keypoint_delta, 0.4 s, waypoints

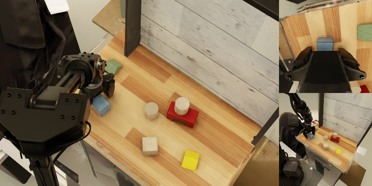R -90 830 357, 0 100 -2, 74 1 67, 55. Camera 849, 0 91 41, 100 0 0

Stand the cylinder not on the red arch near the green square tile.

R507463497497500497504500503
